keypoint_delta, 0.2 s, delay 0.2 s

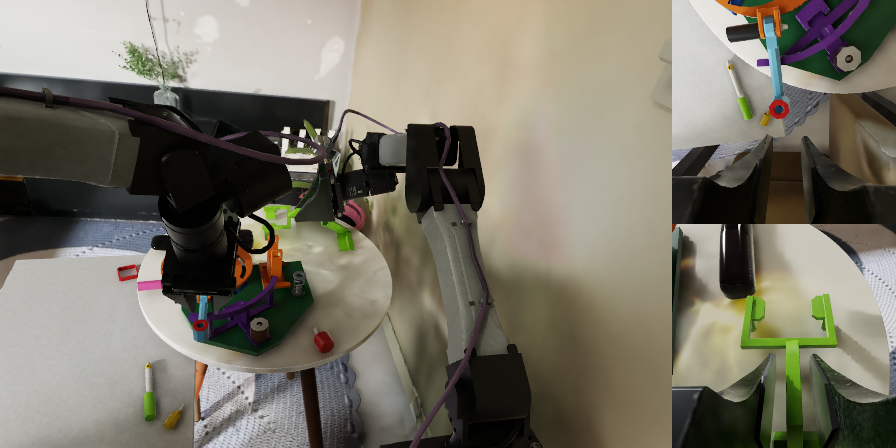R -18 513 818, -96 28 -9, -9 1 100, 27. L -121 424 444, -5 87 49, 100 3 4, 23. Camera 560, 6 55 83, 99 -11 0

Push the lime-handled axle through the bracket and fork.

R500500500500500496500500504 L469519449469488521480488506
